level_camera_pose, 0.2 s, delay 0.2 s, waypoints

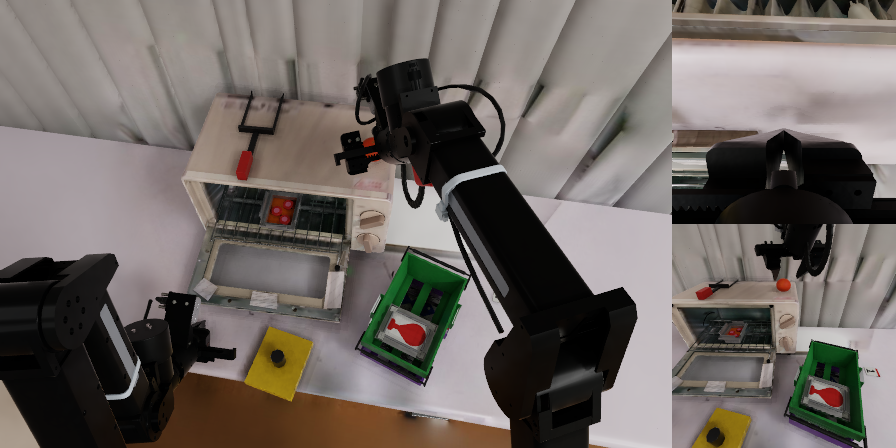R 68 541 484, -17 77 61, -96 0 -27, 65. L -240 772 272, 11 67 73, -99 1 14, 0. Camera 793, 0 84 53, 100 0 0
R517635371483577561404500473065 L440693318511567573401501514000

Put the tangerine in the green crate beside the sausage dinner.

R516638373483577561404500473066 L440693318511567574401501514000
